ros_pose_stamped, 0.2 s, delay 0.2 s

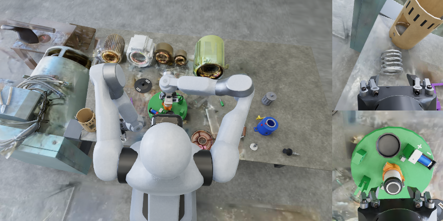R 506 -8 156, 25 1 -97, -6 100 0, 65. L 336 330 62, 23 56 -80, 91 18 38, 64. Camera -170 2 1291, 46 0 -89, 2 -100 1
right_pose: {position: {x: 0.5058, y: -0.0081, z: 0.1555}, orientation: {x: -0.030, y: 0.991, z: 0.003, w: 0.127}}
right_gripper: {position: 0.0655}
left_pose: {position: {x: 0.3360, y: 0.3300, z: 0.0616}, orientation: {x: -0.563, y: -0.764, z: -0.307, w: 0.077}}
left_gripper: {position: 0.0644}

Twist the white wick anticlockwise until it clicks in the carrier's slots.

right_pose: {position: {x: 0.5075, y: -0.0074, z: 0.1474}, orientation: {x: -0.031, y: 0.991, z: 0.004, w: 0.127}}
right_gripper: {position: 0.0654}
left_pose: {position: {x: 0.3359, y: 0.3300, z: 0.0615}, orientation: {x: -0.563, y: -0.764, z: -0.307, w: 0.077}}
left_gripper: {position: 0.0653}
